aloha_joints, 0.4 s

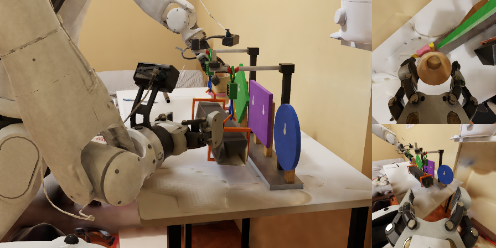R joints 19 -6 -77 -89 -43 -16 -77, 313 -346 215, 63 77 7, 77 -63 2, 100. L joints 6 -19 17 -89 10 -9 -21, 488 373 140, 52 -28 -81, -50 -87 -2, 81. Camera 215 -1115 445, 10 95 -29, 99 -10 0
[0.107, -0.339, 0.299, -1.547, 0.181, -0.162, -0.374, 0.67, 0.329, -0.098, -1.340, -1.550, -0.758, -0.287, -1.342, 0.83]

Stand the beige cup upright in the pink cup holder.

[0.126, -0.360, 0.307, -1.525, 0.187, -0.159, -0.351, 0.33, 0.329, -0.098, -1.340, -1.550, -0.758, -0.287, -1.342, 0.83]
